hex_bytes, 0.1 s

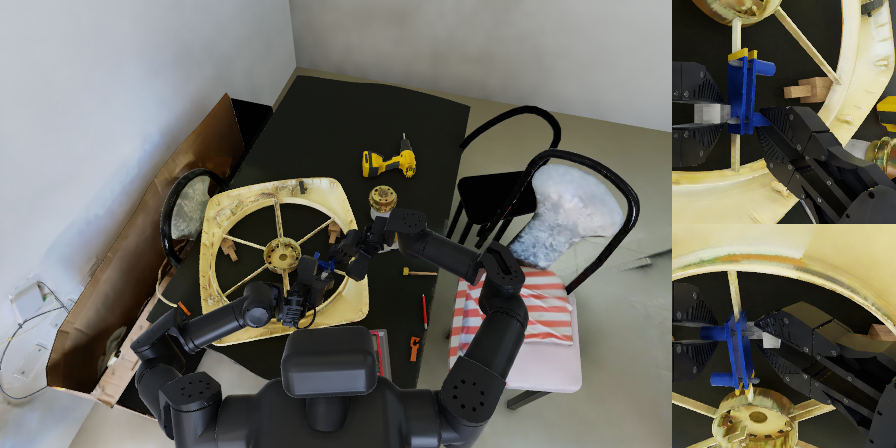R -24 1099 627, -47 86 19, -81 -50 29, 13. L -57 1116 567, 24 70 67, 94 0 -33, 18. Camera 1185, -1 82 57, 100 2 0

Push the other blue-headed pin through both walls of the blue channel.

7F1802800800800800FFF800800800800800800FFF
